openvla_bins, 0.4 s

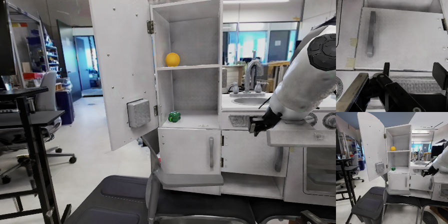R 317 68 596, 15 50 86, -99 2 16, 66. Camera 173, -6 -97 -25

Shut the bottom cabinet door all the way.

done
